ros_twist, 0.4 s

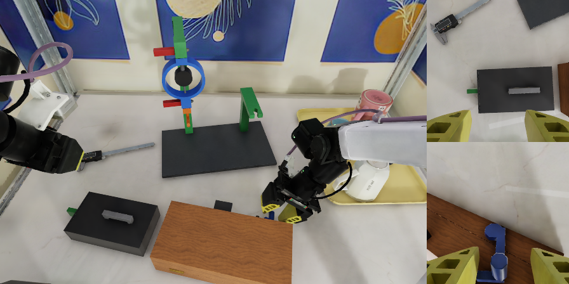R 238 -123 51, -17 53 -83, -15 -85 -51, 39. L 225 283 242, 45 -10 -89, -22 -97 0, 42. Camera -81 -9 606, 70 4 -71, 5 -100 -1

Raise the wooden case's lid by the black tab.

right_twist: {linear: {x: 0.034, y: 0.006, z: 0.100}, angular: {x: 0.17, y: -0.05, z: 0.33}}
right_gripper: {position: 0.040}
left_twist: {linear: {x: 0.000, y: 0.000, z: 0.000}, angular: {x: 0.00, y: 0.00, z: 0.00}}
left_gripper: {position: 0.042}
